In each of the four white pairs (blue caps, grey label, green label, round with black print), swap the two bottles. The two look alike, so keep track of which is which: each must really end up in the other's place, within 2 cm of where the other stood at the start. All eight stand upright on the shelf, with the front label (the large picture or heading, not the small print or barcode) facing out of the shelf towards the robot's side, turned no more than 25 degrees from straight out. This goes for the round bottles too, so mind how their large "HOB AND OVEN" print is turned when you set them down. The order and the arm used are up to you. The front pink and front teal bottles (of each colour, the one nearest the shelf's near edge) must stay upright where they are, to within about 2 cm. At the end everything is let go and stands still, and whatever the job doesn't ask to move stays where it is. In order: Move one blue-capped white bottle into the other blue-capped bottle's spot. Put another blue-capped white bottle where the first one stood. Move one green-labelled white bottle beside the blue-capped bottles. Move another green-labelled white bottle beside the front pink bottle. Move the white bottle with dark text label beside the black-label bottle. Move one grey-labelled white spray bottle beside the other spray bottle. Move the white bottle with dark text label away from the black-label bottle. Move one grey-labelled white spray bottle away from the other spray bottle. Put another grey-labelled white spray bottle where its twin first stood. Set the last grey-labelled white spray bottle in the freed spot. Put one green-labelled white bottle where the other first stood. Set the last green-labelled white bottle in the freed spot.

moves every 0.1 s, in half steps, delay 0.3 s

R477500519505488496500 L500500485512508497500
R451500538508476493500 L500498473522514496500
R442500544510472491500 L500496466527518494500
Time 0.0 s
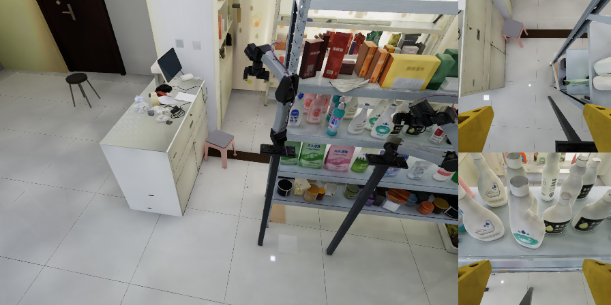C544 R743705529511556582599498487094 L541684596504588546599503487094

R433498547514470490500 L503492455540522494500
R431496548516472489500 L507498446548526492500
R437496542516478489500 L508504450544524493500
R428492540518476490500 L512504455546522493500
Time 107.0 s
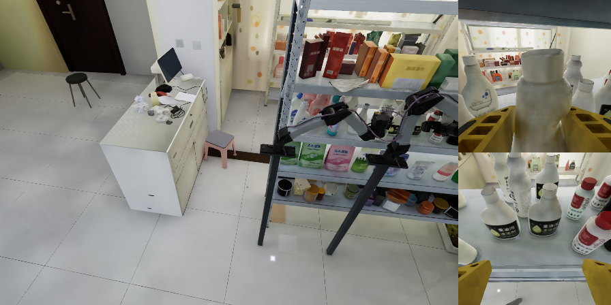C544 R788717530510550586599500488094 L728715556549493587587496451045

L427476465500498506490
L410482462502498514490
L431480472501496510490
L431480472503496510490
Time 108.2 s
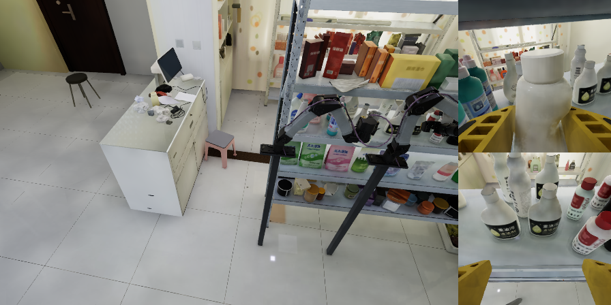C544 R788717530510550586599500488094 L698712541548500588587509452045

L412518497503492518490
L397526497504492522490
L415522500504492520490
L414520505506490521490
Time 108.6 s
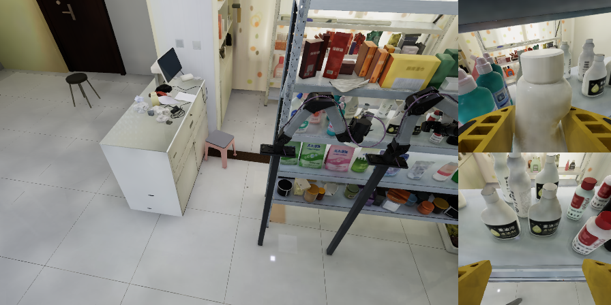C544 R788717530510550586599500488094 L686712540546502589588513454045

L409524510509490522490
L393532513510490528490
L412530512510490526490
L417524523510488526490
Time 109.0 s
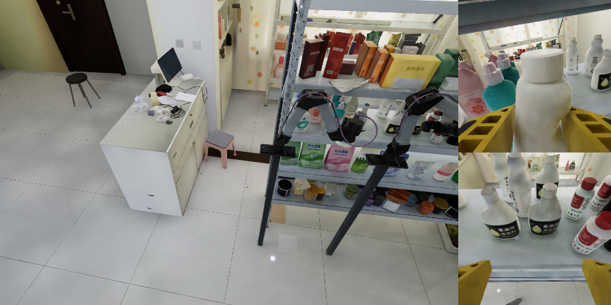C544 R788717530510550586599500488094 L675711540544503590589515456045

L416524533510488526490
L402532544514488531490
L420534534514490531490
L429534550510490528490
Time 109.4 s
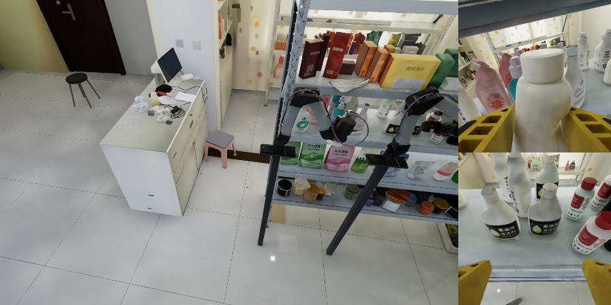C544 R788717530510550586599500488094 L664711542542503591589519458045

L437530562506492521490
L444526556505496517490
L452528562505496515490
L465532565504498513490
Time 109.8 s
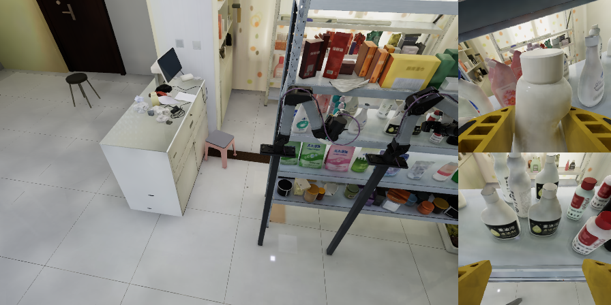C544 R788717530510550586599500488094 L654713548539503592589525462045

L470540576501498512490
L471542579501496512490
L481538568501498510490
L488538558500500508490
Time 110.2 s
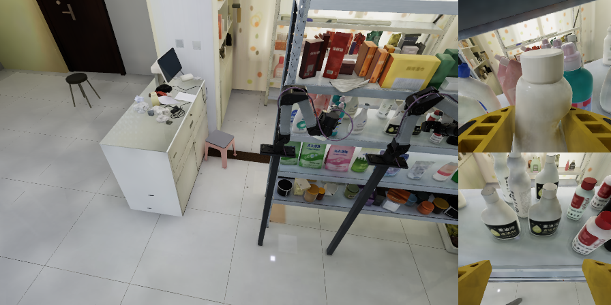C544 R788717530510550586599500488094 L647713560533502594592523467045

L494538543501504510490
L496536535501504512490
L498528528501504510490
L502522527502504506490
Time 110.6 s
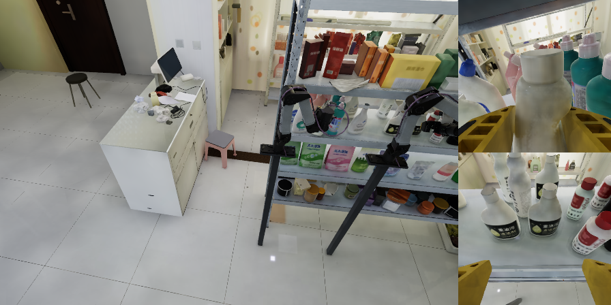C544 R788717530510550586599500488094 L645714572528502596594520472045

L504518528501502504490
L507516529501502504490
L505512530502502501490
L503510532502502499490
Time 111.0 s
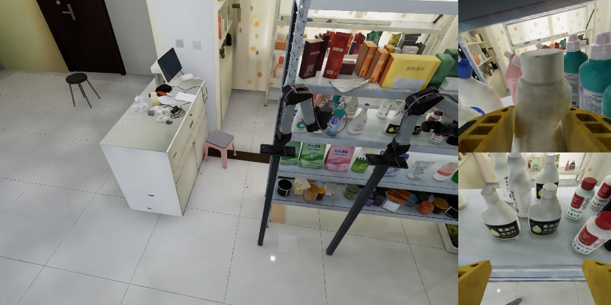C544 R788717530510550586599500488094 L644715577528501596594518473045

L496528520501502504490
L490542507500502508490
L489554497498502513490
L486562494497502520490
